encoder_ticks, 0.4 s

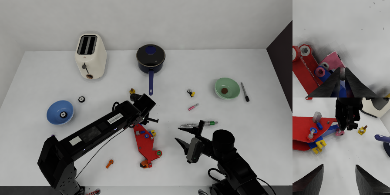R joints 20 41 26 -14 -30 -51, 222 -130 128, 51 74 -44, 82 -28 49, 42. L joints -44 107 82 -46 -10 -25, 323 31 59, 33 -10 -94, -29 -96 0, 5. Camera 56 -1 805, 44 1 -90, 0 -100 -1
2280,2510,2344,1892,1712,1464,42,1546,3265,2980,1527,1932,1761,5

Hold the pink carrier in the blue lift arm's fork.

2280,2510,2344,1892,1712,1464,42,1558,3211,2891,1625,1961,1761,0
